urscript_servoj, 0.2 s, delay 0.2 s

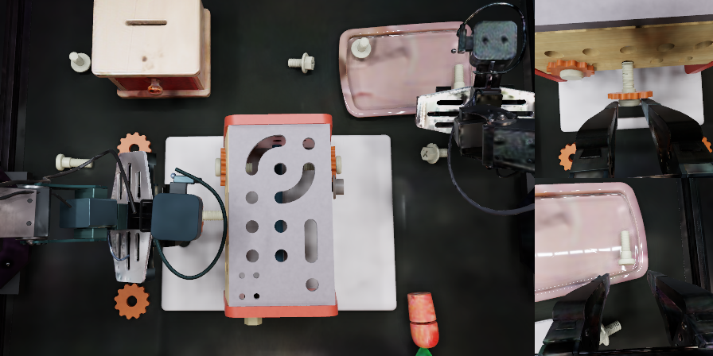R joints -21 -4 49 -41 55 96, 199 -281 59, 49 -23 -84, -6 -97 23, 44. L joints 3 -12 47 4 25 1, 21 119 97, 3 -52 -86, -100 -1 -3, 23. Camera 1 4 698, 12 1 -99, 0 -100 -1
servoj([-0.3742, -0.0676, 0.8511, -0.7204, 0.9547, 1.6694]) # right
rq_move(74) # right
servoj([0.0470, -0.2076, 0.8168, 0.0653, 0.4380, 0.0190]) # left
rq_move(158) # left

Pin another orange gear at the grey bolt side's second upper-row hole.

rq_move(78) # right
servoj([0.0458, -0.1884, 0.8039, 0.0665, 0.4289, 0.0194]) # left
rq_move(255) # left
